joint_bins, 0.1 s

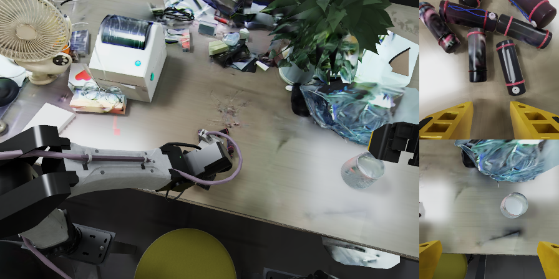R joints -13 76 98 -83 -5 -11, 276 -345 312, 49 -1 -87, 0 -100 1, 94. L joints -55 103 56 -20 -15 -35, 258 14 21, 44 -15 -88, -28 -96 2, 35. Camera 24 -7 698, 43 3 -90, 20 -98 7

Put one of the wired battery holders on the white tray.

128 128 128 128 128 128 255 130 129 131 128 129 130 95
